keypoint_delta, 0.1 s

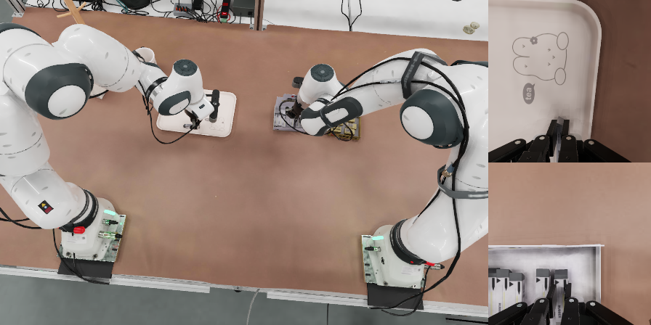R 243 1066 669, 2 99 15, 100 -1 -9, 14. L -171 1059 635, -4 100 2, -4 2 -100, 10. Camera 1085, 2 91 41, 100 -2 0

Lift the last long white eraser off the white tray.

R488499504516500498488500500 L500500501500500508500500488
